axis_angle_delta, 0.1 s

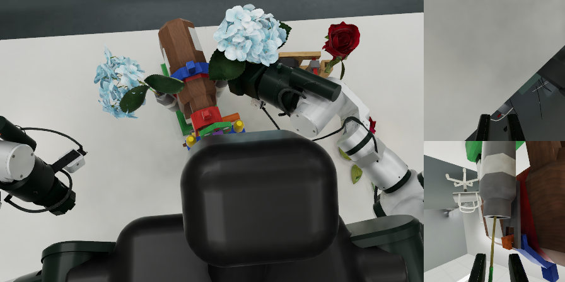R 443 -46 282, 61 69 -40, -69 71 16, 24. L 167 357 201, -28 -21 -94, -60 -72 34, 16. Camera 60 26 1192, 22 -2 -98, -8 -100 0

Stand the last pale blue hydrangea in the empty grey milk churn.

right position: -1.0 -1.1 0.6; rotation: -0.80 -0.33 -0.49 0.1; gripper: 2.5
left position: 0.0 0.0 0.0; gripper: 1.6
